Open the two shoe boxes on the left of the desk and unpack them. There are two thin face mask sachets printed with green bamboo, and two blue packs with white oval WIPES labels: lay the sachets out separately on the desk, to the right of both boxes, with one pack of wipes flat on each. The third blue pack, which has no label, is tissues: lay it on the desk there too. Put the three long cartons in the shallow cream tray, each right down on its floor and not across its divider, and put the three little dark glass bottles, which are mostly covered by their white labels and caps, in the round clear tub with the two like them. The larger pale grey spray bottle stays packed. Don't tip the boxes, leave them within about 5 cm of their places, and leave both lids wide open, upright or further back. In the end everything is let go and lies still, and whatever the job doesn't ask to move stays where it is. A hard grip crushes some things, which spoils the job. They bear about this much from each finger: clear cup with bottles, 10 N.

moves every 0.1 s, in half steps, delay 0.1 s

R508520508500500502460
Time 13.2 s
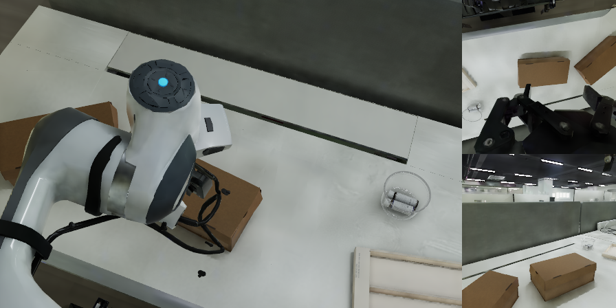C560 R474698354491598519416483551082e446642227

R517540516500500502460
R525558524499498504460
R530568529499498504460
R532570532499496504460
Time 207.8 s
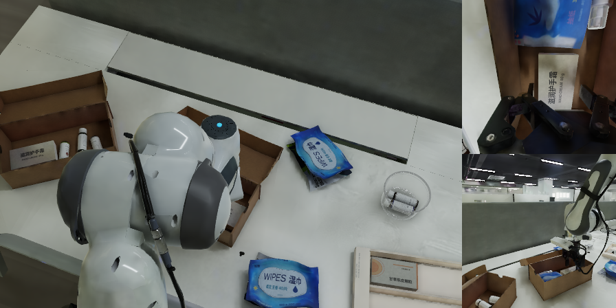C560 R493802391497600497550504587073e472649320

R497398477501500494500
R492404470501500494500
R492408463502500492500
R490430461499502494500
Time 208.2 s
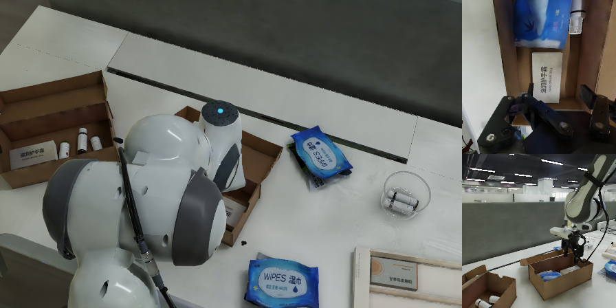C560 R494790393498600501549500587073e471644314

R492450461497502495500
R492468461495502495500
R494480464495502495500
R493484466493502496500
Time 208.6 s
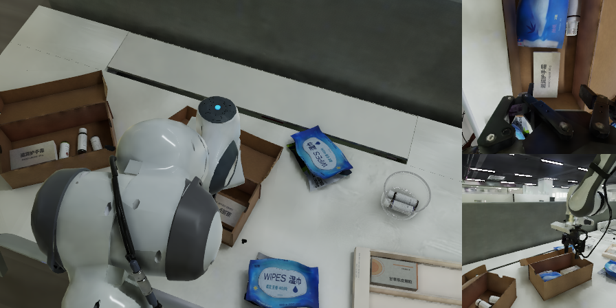C560 R494786392499600502549499587073e469641309

R494482470495504497500
R493482476497504497500
R496484483
R496490489
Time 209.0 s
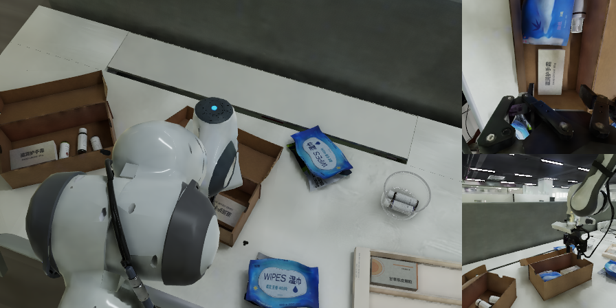C560 R493784389501600500550500587073e469640307

R499496496
hold
R503504503
R503504505
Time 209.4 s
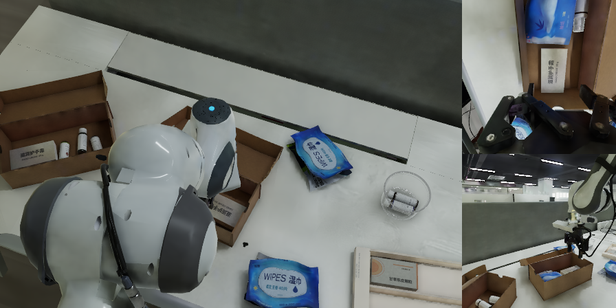C560 R493783388501600500550500586073e468639306

R501504504
R501504504
R501504504
R501504504
R501504504
R501504504
R501504504
R501504504
R501504504
R501502506
R501502506
R501500504
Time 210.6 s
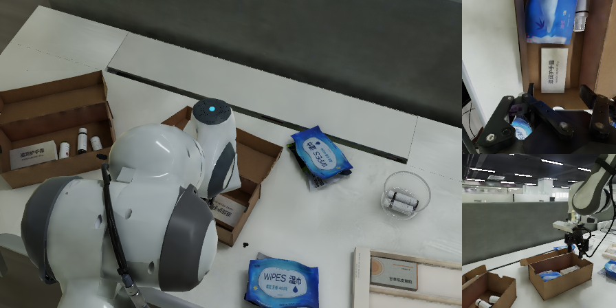C560 R493784388501600500550500586073e468639306

hold
hold
hold
hold
R500500500500486502460
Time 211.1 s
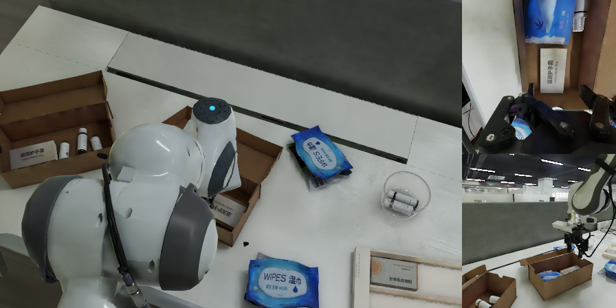C560 R493784388501600500550500586073e468639306

R498502498499472506460
R499502496498462508460
R501504494495458511469
R500502492495456513478
